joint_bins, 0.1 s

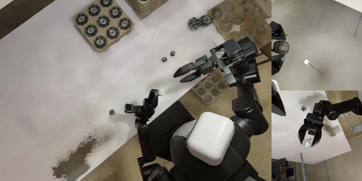R joints -20 -45 -12 -140 -15 -1 85, 323 -100 430, 20 86 -47, 41 36 84, 92. L joints 6 13 -22 -113 90 20 -60, 329 9 406, 21 -40 89, -71 57 42, 31. Camera 341 126 1141, 9 -7 -99, -63 -78 0

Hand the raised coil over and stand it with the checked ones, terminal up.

128 128 128 128 128 128 128 255 130 128 117 123 126 115 143 0
